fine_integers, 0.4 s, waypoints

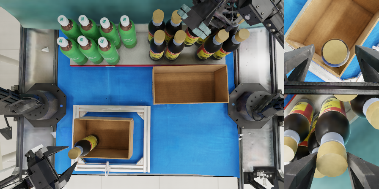R 270 -178 330, 3 2 -100, 71 70 3, 35. L -168 253 271, 31 -50 -81, -84 -54 1, 53. Camera 3 2 870, 6 2 -100, 0 -100 -2
26956,-17787,33013,12014,28820,429,3508,-16805,25272,27050,23937,-13123,7695,5323

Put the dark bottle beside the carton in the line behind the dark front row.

28819,-17326,30436,11603,29183,-50,0,-16829,25242,27056,23924,-13139,7685,5404
